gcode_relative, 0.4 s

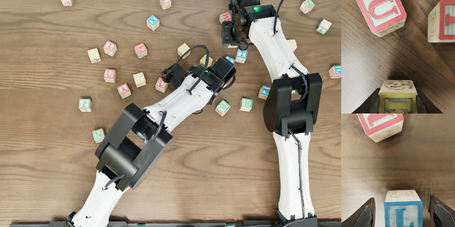R 584 -166 28, 35 -1 -94, 2 -100 2, 48. L 375 3 30, 28 22 -93, 63 -77 1, 30. Camera 35 63 900, 32 -3 -95, -1 -100 3

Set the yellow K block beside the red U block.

T1 G91 G1 X0.5 Y-0.2 Z0.4 A-0.1 B-0.2 C0.0 S13.7
T2 G91 G1 X0.0 Y0.0 Z0.0 A-0.1 B-0.1 C0.0 S45.3
